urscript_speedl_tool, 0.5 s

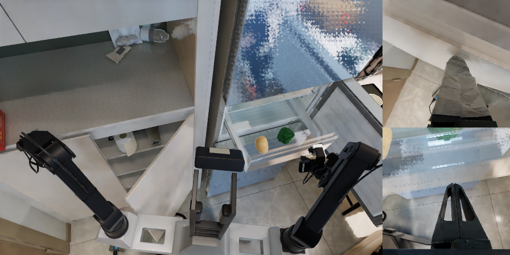R 509 948 476, -9 59 80, 99 0 11, 0. L -566 851 457, -43 71 55, 78 0 62, 0. Camera 1098, 1 83 56, 100 -1 0

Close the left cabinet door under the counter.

speedl(in_tool([0.000, 0.000, 0.000, 0.00, 0.00, 0.00]), a=5) # right
rq_move(255) # right
speedl(in_tool([0.002, 0.001, 0.002, 0.00, 0.00, 0.00]), a=5) # left
rq_move(255) # left
